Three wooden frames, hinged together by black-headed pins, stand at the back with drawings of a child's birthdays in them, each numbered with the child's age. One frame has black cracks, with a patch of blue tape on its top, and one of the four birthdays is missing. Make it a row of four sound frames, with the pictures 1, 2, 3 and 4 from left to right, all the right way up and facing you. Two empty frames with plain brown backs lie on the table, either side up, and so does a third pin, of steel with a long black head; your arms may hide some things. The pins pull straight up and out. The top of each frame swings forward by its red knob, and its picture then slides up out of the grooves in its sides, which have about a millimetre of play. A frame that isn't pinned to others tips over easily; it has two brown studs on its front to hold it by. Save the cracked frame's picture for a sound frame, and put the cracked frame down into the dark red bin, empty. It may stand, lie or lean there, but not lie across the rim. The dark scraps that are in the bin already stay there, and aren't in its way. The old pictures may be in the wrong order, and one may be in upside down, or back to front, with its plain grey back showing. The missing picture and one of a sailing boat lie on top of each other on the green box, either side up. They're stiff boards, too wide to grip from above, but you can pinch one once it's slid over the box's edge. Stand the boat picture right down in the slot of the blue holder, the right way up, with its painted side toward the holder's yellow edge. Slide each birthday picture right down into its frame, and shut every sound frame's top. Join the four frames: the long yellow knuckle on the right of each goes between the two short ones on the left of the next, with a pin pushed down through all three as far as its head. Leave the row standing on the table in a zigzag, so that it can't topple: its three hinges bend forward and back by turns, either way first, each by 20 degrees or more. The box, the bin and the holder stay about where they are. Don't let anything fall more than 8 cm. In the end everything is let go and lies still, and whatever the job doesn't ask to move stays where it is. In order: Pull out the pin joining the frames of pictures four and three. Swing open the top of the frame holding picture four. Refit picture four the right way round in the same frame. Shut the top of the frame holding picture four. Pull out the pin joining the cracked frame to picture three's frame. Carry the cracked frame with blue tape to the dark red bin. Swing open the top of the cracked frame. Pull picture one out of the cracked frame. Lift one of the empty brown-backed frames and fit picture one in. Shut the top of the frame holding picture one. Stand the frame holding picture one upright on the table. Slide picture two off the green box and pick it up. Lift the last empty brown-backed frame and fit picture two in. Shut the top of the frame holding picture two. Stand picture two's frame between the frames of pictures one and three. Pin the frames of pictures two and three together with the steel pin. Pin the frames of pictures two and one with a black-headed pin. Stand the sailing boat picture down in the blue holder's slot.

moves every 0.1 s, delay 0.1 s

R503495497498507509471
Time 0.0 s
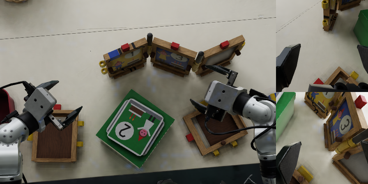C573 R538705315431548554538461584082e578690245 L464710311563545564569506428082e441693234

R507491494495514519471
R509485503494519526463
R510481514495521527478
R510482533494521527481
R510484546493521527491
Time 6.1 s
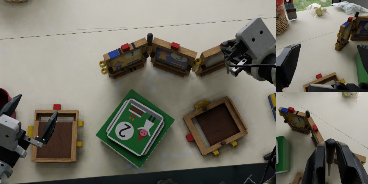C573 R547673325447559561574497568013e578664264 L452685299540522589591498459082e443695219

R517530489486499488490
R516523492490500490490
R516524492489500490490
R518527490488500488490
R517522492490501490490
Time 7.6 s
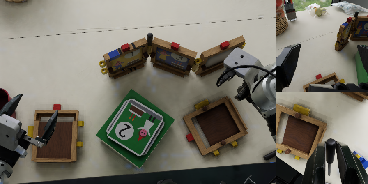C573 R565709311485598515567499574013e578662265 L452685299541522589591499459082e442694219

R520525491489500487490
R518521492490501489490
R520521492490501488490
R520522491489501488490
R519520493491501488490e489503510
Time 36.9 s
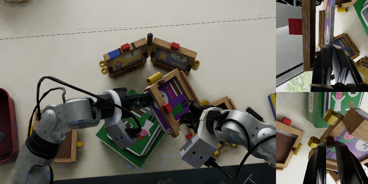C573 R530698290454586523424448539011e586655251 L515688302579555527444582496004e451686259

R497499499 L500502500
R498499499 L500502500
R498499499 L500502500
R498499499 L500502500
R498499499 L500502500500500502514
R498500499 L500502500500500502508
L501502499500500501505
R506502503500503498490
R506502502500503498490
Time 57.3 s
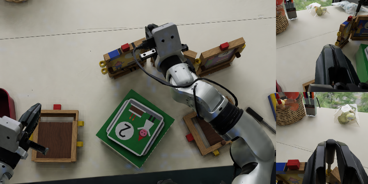C573 R509685345462526589592499540013e562676273 L452686299540522589591498460000e439688214

R501459500
R501457499
R501472499
R502488499
R506482488
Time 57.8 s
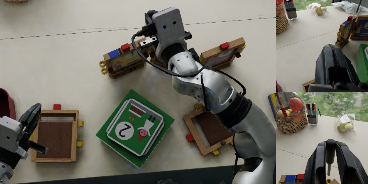C573 R509671344461526589592499540013e563667274 L452686299540522589591498460000e439688214

R510467477500499501490
R521463468500494501490
R529470465500490501490
R541493474500486501490e538502469
R544512483499483501490e535509464
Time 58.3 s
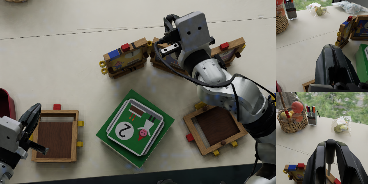C573 R519660335457526587589499545013e572663270 L452686299540522589591498460000e439688214

R551520492501483501490
R555516496503484501490
R535508499503489501490
R517499501503495501490
R504496500
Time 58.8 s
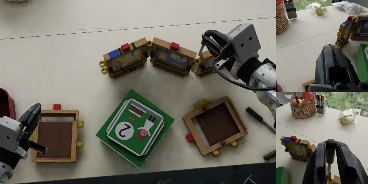C573 R537669332439527574577500563013e583666257 L452686299540522589591498460000e439688214

R504497501
R504498501
R504498501
R503498500
R502499500
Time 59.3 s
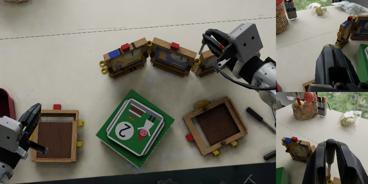C573 R538668332438525574577500564013e583666257 L452686299540522589591498460000e439688214

hold
hold
hold
R500503500
R500506500500500499490
R500506500
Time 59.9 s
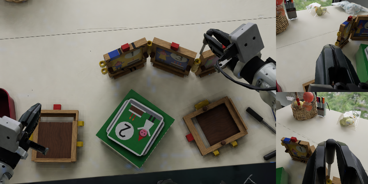C573 R538669332438525575577501564013e583666257 L452686299540522589591498460000e439688214

R499506500
R499508500
R498510500
R497511499
R497511499
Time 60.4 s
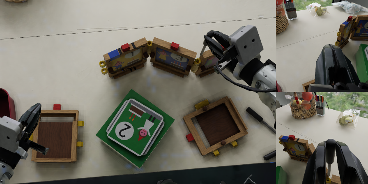C573 R538672332439525575577500563013e584667256 L452686299540522589591498460000e439688214

R498509500
R498509500
R498510500
R499511500
R498511500
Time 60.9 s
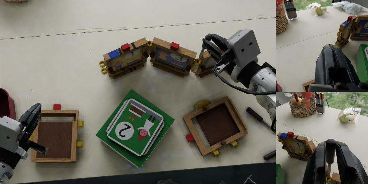C573 R538675332439525575577500563013e584669256 L452686299540522589591498460000e439688214

R498511500
R498508499
R499507499
R499507499
R498509500
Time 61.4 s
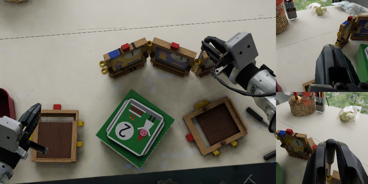C573 R539678332439525575578500563013e583670255 L452686299540522589591498460000e439688214

R498510500
R498509500
R499509499
R499510499
R499510500
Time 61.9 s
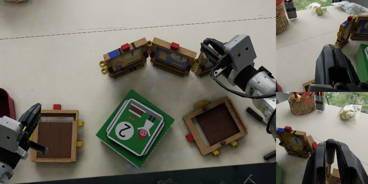C573 R539681332439525575577500563013e583672255 L452686299540522589591498460000e439688214

R499510500
R499511500
R499512499
R498511500
R499511500
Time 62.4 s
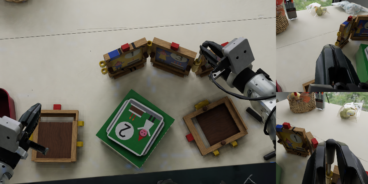C573 R539685332439525575577500563013e583673255 L452686299540522589591498460000e439688214

R499511499
R499511499
R498511499
R498511500
R498511499
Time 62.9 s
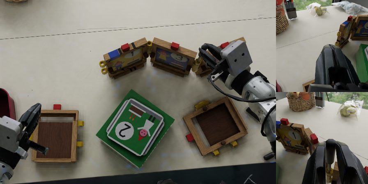C573 R539688332439525575578500563013e583675254 L452686299540522589591498460000e439688214

R498511499
R498511499
R498510499
R498511499
R498511499
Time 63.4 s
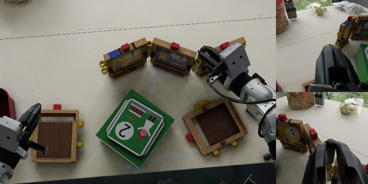C573 R539691332439525575578500563013e582677254 L452686299540522589591498460000e439688214

R498511499
R498511499
R498511499
R498512499
R498512499
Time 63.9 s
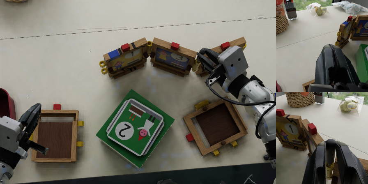C573 R539695332439525575578500563013e581679254 L452686299540522589591498460000e439688214

R498512498
R498508498
R497505498
R497504499
R497504499
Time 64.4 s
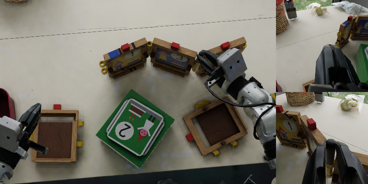C573 R539697332439525575578500563013e581680254 L452686299540522589591498460000e439688214

R497504499
R497503498
R498503498
R498502499
R499502499
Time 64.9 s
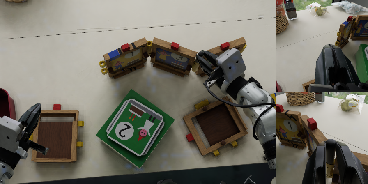C573 R538698332439525575577499563013e581680254 L452686299540522589591498460000e439689216

R499502499
R499502499
R500502499
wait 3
R500501500499500500514 L521496517497493495514
R500501500499500500514 L541492533494486490512
R503495495499500500511 L560498540489483485513
R508487492 L563512538484481484500
R510481489 L559530532482479483506
R509475490503500502500 L554541528482478484500
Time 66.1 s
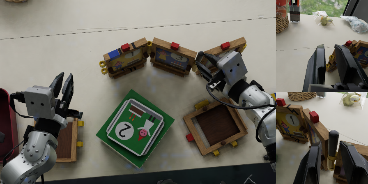C573 R540699329439529573577500564025e582678252 L470682315521521595596478484016e446695239

R506480495504500502500 L543553520484476485507
R502486499503500502500 L535556516487474486505
R500490502503501502500 L526563508489475486505
R500491502503501501500 L521567504491476487500
R501491502503501501500 L513541501496485493500
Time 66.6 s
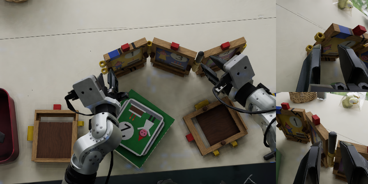C573 R541695327438528573577500564025e585675248 L486712322492545589582452532025e471705246

R502492502 L510513502501494498500
R508483487503503502500 L507495502503501501500
R515474471503505502500 L509493501503502500500
R516465461504505503500 L510493501503503500500
R511456461507505505500 L510493501503503500500
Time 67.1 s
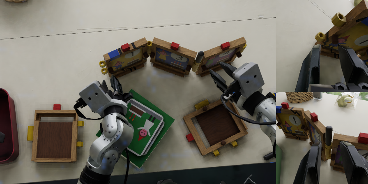C573 R547692320443529577580500560025e588671242 L486716322486546588578451539025e476707243

R511467464509505506500 L508494501502503500500
R509474468511504505500 L505495501
R505474486513503504500 L503496501
R502479497510501499500 L502498500
R499489502505499498500
